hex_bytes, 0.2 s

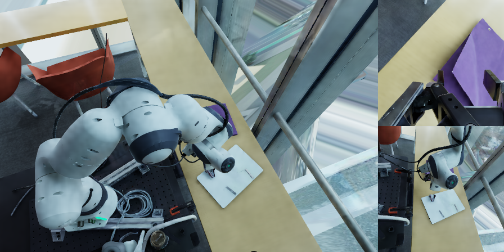R 29 1014 516, -35 66 66, 60 -38 70, 55. Camera 1107, 0 86 51, 100 0 0

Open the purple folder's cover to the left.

8008008008008008005F9
